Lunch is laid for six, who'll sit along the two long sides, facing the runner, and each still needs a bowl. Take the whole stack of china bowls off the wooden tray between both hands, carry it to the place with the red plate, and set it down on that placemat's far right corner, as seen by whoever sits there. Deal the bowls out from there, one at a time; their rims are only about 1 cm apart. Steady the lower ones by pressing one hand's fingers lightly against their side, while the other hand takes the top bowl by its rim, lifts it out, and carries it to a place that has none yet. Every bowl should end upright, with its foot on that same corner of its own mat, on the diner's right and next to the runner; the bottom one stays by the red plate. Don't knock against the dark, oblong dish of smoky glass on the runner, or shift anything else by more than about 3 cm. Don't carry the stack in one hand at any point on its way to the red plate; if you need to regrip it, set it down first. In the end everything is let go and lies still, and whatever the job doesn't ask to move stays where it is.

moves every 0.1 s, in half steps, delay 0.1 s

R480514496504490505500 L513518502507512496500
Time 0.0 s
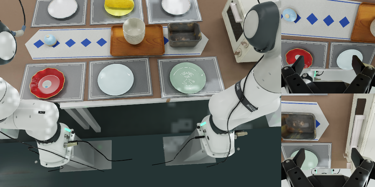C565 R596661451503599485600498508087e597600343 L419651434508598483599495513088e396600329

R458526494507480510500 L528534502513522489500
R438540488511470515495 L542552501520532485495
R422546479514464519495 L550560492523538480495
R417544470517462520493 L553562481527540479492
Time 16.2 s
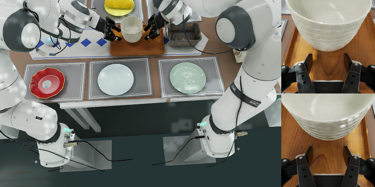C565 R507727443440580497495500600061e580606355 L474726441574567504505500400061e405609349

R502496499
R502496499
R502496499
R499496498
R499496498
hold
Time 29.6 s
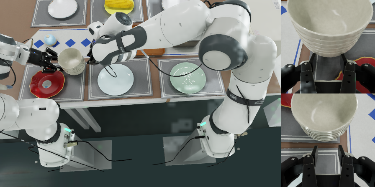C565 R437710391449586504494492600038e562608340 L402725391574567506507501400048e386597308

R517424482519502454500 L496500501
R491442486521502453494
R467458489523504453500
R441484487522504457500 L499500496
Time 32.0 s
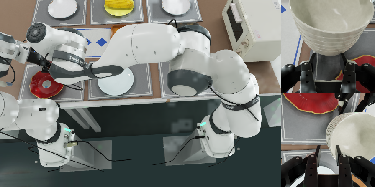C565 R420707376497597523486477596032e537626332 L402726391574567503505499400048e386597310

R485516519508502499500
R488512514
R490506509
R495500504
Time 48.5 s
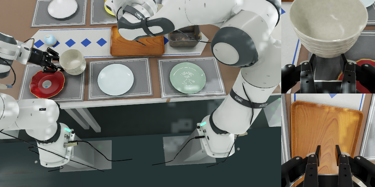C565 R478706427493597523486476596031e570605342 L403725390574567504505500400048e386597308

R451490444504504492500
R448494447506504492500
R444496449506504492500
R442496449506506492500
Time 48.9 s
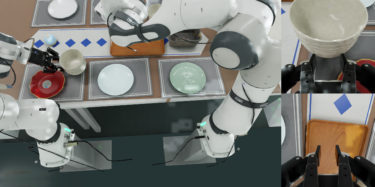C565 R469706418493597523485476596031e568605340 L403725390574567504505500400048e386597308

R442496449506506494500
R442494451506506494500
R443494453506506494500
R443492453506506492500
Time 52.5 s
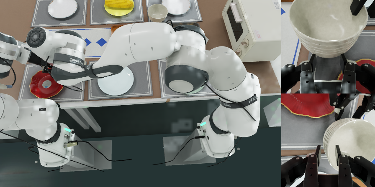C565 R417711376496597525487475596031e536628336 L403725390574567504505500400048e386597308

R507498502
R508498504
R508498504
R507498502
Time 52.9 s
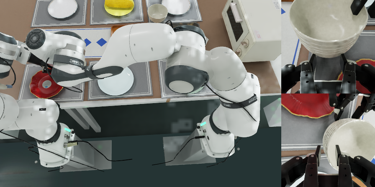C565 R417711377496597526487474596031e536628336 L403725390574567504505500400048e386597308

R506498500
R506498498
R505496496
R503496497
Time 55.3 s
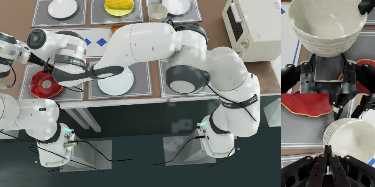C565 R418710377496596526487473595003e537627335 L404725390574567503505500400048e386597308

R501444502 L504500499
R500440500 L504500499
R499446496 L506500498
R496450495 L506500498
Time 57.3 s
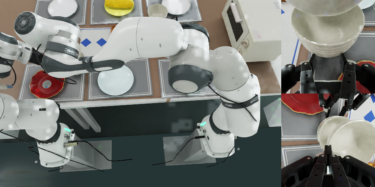C565 R418693377497596526487473596003e538625335 L404726390574567503505499400048e386597308

hold
R499504503
R499504503
hold
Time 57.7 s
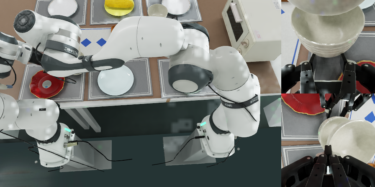C565 R418693377496597525487474596003e538626335 L404726390574567503505499400048e386597308

hold
R497504499
hold
hold
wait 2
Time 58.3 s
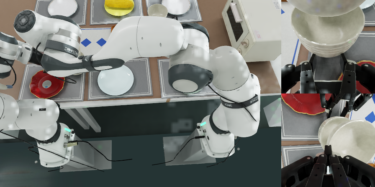C565 R418693377497597525487475596003e538625335 L404726390574567503505499400048e386597308

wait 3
R526500502
R554500504
R582502507
R609498505
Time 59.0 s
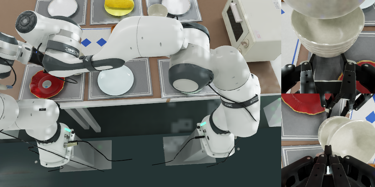C565 R420695378496597525486475596003e541623335 L404726390574567503505500400048e386597307

R625494502
R632492498
R633494495
R633498495
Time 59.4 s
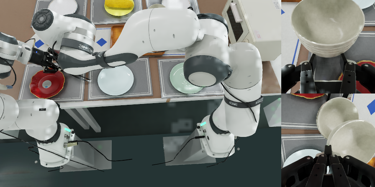C565 R433695380497597525487475596003e551614334 L404726390574567503505500400048e386597307

R631502496
R631502496
R630502499
R630500499
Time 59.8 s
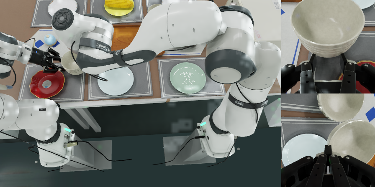C565 R448695380497597525487475596003e563606332 L404726390574567504505500400048e386597307

R628500501
R628500501
R626500502
R626500502
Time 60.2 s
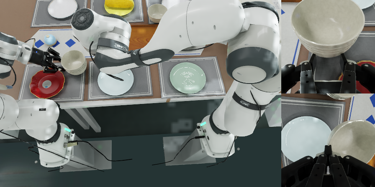C565 R462696381498597525487475596003e574601329 L404726390574567504505500400048e386597307

R626500502
R626500502
R626500500
R624500500
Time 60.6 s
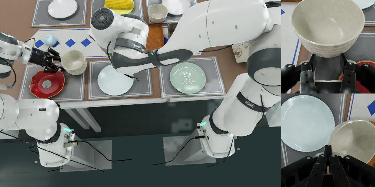C565 R477696382498597525487475596003e585598326 L404726390574567504505500400048e386597307

R624502500
R621506499
R619518498
R615530497
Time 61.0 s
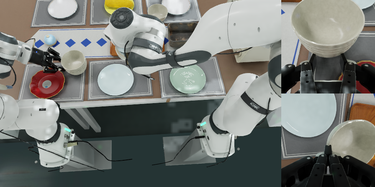C565 R491697383498597525487475596003e595596322 L404726390574567504505500400048e386597307

R596552497
R577568498
R554582499
R538588500
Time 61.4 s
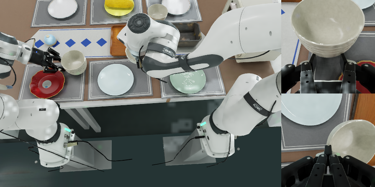C565 R501706383497597524487476596003e601596320 L404726390574567504505500400048e386597307

R528580502
R518574503
R512560505
R510548505
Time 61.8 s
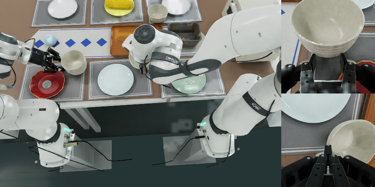C565 R503717382496597524486476596003e598596321 L404725390574567504505500400048e386597307

R510532505
R512518505
R512510505
R514506504
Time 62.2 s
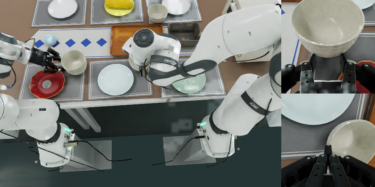C565 R502720383497597523486476596003e595596323 L404725390574567504505500400048e386597307

R514506504504502501529
R514504504504502501529
R513504502504502501528
R512504498502500499516
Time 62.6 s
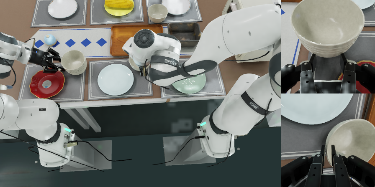C565 R503720384496597525487474596029e596596322 L404725390574567504505500400048e386597307

R508470487
R503434478
R477416474
R450410468
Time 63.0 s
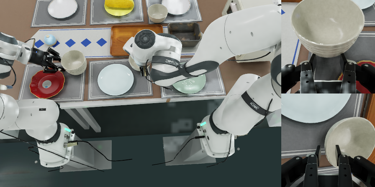C565 R502714383496596528487472595031e597596321 L404725390574567504505500400048e386597307

R425432467
R409460470495500497500
R402486477492502496500
R395504481490502495500
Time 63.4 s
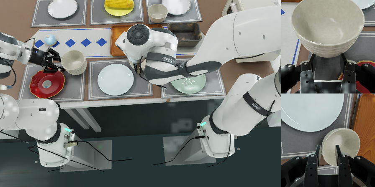C565 R491705381494595530486470594031e595596321 L404725390574567504505500400048e386597307

R388512485490504495500
R386514486490504495500
R384512485492504494500
R386510484492502494500
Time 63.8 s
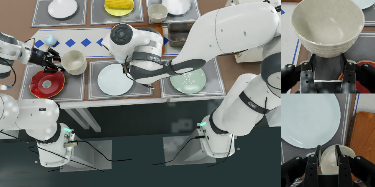C565 R479706381494595529487470595031e586597325 L404725390574567504505500400048e386597307

R386508484492502494500
R388506485492502494500
R388506485492502494500
R388508485494502494500
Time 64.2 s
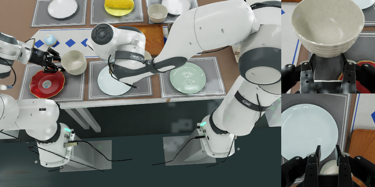C565 R463705380494596528487471595031e574601330 L404725390574567504505500400048e386597307

R388508485494502494500
R388510483494502494500
R386508486494502494500
R386510486496502493500
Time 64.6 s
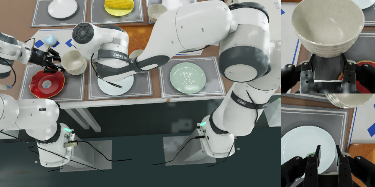C565 R448705379494596527487472595031e563606333 L404725390574567504505500400048e386597307

R387510488496502493500
R386510486496500493500
R387510488496500495500
R391510487496500495500
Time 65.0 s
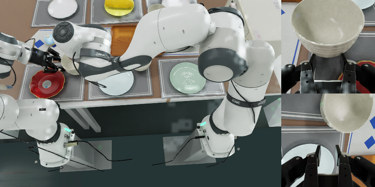C565 R436704379494596527487473595031e553612336 L404725390574567504505500400048e386597307

R416512487498500494500
R425518488498500494500
R435522487498500494500
R441524487498500494500
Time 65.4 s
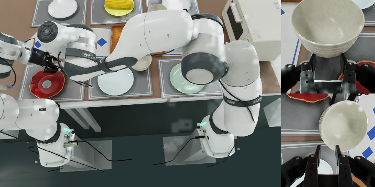C565 R425705379494596526488473596031e545619338 L404725390574567504505500400048e386597307

R450522487498500494500
R464526486498498494500
R476530485498498494500
R484532484500498494500
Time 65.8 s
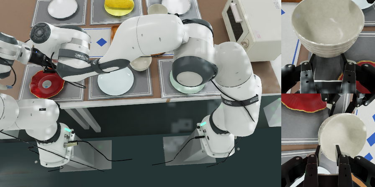C565 R420707379494596526488473596031e540624339 L404725390574567504505500400048e386597307

R488530483500498494500
R488530483498498494500
R488530483
R488528483
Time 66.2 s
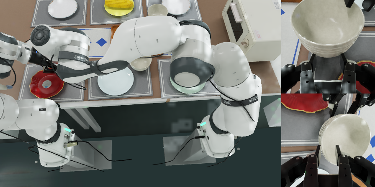C565 R420710379495596526488474596031e539625339 L404725390574567504505500400048e386597307

R486522483
R486518483
R486514483
R484514484
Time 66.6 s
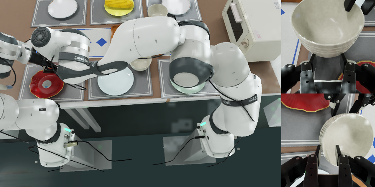C565 R420711379496597526487474596031e538626339 L404725390574567504505500400048e386597307

R485514486
R487512485
R493510490
R498504494
hold
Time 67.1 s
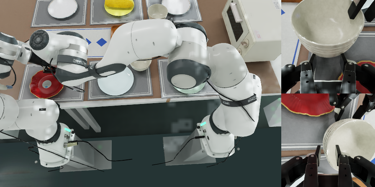C565 R418713377496597525486474596031e537628339 L404725390574567504505500400048e386597307

R505496503
R505494503
R504498501
R504500501
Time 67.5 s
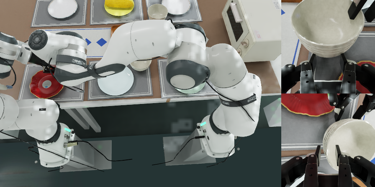C565 R419713377497597525487474596031e537628339 L404725390574567504505500400048e386597307

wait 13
R501496497 L501500502
R501494497 L503500501
R501494497
R501494497
R501496497500500500469 L503502501
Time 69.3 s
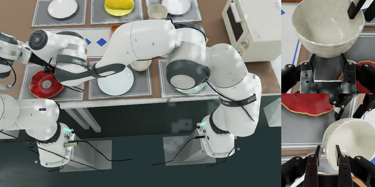C565 R419713377497597526487474596031e537628339 L404725390574567504505500400048e386597307

R501496497500500500469 L504502501
R501498497500500500470 L505502503
R501498497500500500486 L504502501
L504502501
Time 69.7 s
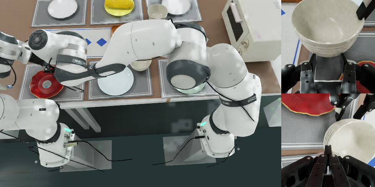C565 R419713377497597525487475596002e537628338 L405725390574567503504500400048e386597307

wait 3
R501490502 L504502501
R501482502 L504502501
R501460502 L504502501
R501444502 L504502501
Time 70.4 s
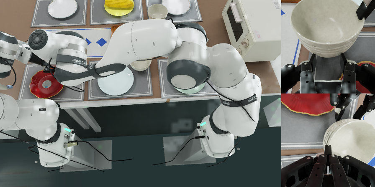C565 R419711377497597526487474596002e538627338 L405725390574567503505500400048e387597307

R500450500 L504502501
R496448499 L504502501
R492454496
R490460495
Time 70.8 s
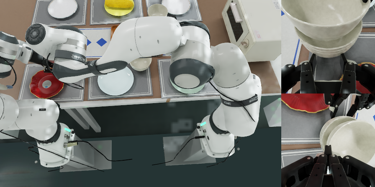C565 R420703378497596527487473595002e539625338 L405725390575567503504500400048e387597307

R489464493
R489472491
R488476489
R488478489
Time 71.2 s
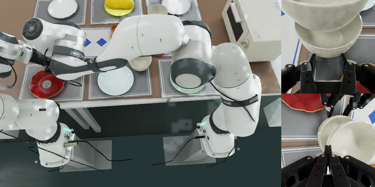C565 R420700378497596527487473595002e540624338 L406725390575567503505499400048e387597307

R488476489
R488476489
R489478491
R489482491
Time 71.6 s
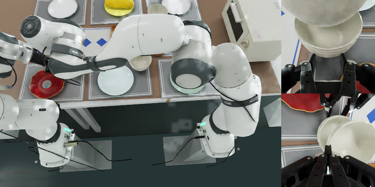C565 R420697378497596527487473595002e540624337 L406725390574567503505499400048e387597307

R489486491
R488490489
R488492489
R488494489
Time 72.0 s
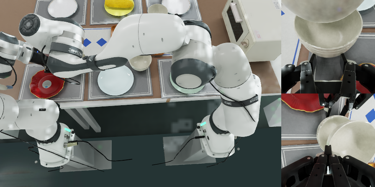C565 R420696379497596527487473595002e540624337 L406726390574567503505499400048e387597307

R488494489
R489496491
R490500495
R491504499
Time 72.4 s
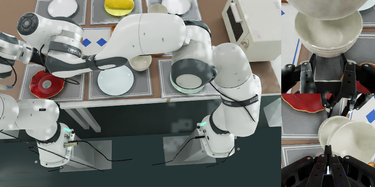C565 R420695377497597526487474596002e539625337 L406726390574567503505500400048e387597307

R492508502
R492508502
R494506502
hold
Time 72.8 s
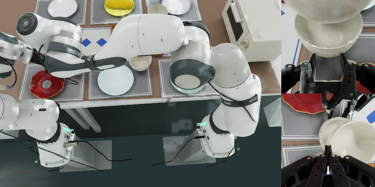C565 R419696377497597525487474596002e539625337 L406726390574567503505500400048e387597307

hold
R502496499
R504496499
R504498499
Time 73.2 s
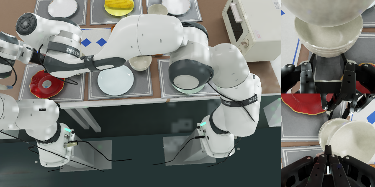C565 R418696377497597525487474596002e538626337 L406726390574567503505500400048e387597307

R504498501
R504498501
R504498501
R504498501
R504498501
R504498501
R504498501
R504498501
R504498501
R535500504500506500498
R565500507500512500498
R589500509500518500498
R604498509501522502498
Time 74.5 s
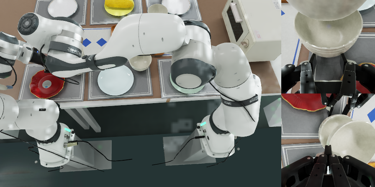C565 R424696378499597526489474596002e542622337 L406726390574567503505500400048e387597307

R609500507501524504498
R611502505501524504498
R611504505500526506498
R609504507500526506498
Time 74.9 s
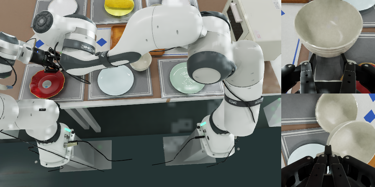C565 R439695379503597526499474597002e552613336 L406726390574567503505500400048e387597307

R607504508500526506498
R606504508500524506498
R604504509500524506498
R601504508500524506498
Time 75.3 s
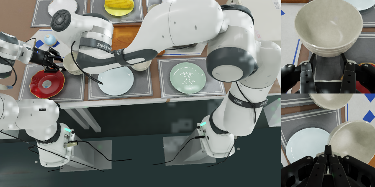C565 R454696381506597525510474596002e563606333 L405726390574567504505500400048e387597307

R601502508501524508498
R601500508501526508498
R599500508502526508498
R599498508502526508498
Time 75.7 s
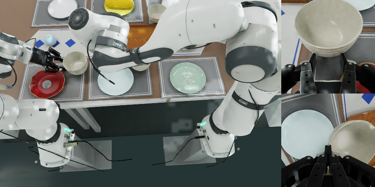C565 R471696382510596525522473594002e574601330 L405726390574567504505500400048e387597307

R597498507501524508498
R597498507501524508498
R597498509501524508498
R597498509501524510498
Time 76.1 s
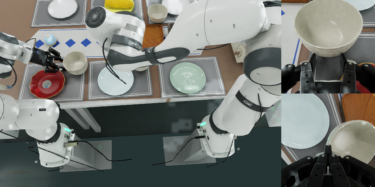C565 R484696383513596524530473592002e583598326 L405726390574567504505500400048e387597307

R595498508501524510498
R595496508503524510498
R595496508503526510498
R592496506503526510498
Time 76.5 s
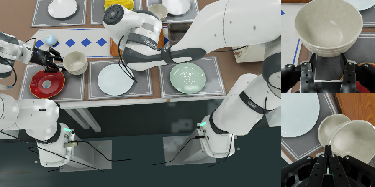C565 R499697385515596523540473588002e593597322 L405726390574567504505500400048e387597307

R593496508503526510498
R593494508501524508498
R593494508501524508498
R593492508502524508498
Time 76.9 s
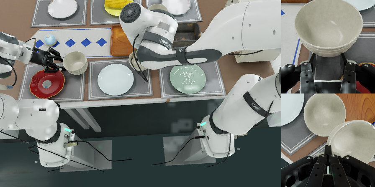C565 R514697386517596521549473583002e602596317 L405726390574567504505500400048e387597307

R597492507502526508498
R596492505502526508498
R599490506502526508498
R599490506504526507498
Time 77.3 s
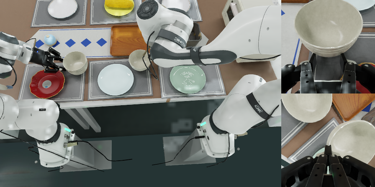C565 R530698388519596519559474576002e611598311 L405726390574567504505500400048e387597307

R597488507504526505498
R597488507504524505498
R598488511506524505498
R599488513506524505498
